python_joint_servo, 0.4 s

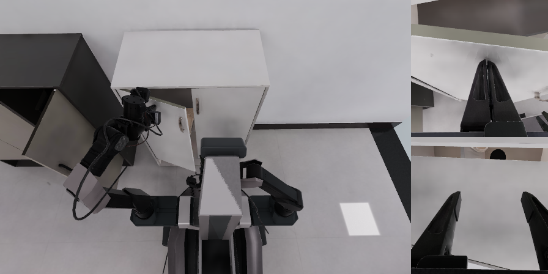R joints 82 137 -39 -80 -62 -75, 198 65 124, 90 34 -25, 25 3 97, 59. L joints -32 71 -92 44 20 -4, 293 239 442, 84 -17 -52, -20 -98 0, 0. Camera -166 48 1080, 46 0 -89, -1 -100 0
right.servo_j([1.434, 2.386, -0.679, -1.393, -1.074, -1.307])
right.gripper.move(0.059)
left.servo_j([-0.560, 1.237, -1.600, 0.775, 0.342, -0.067])
left.gripper.move(0.000)

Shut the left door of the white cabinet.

right.gripper.move(0.060)
left.servo_j([-0.614, 1.363, -1.663, 0.757, 0.384, -0.081])
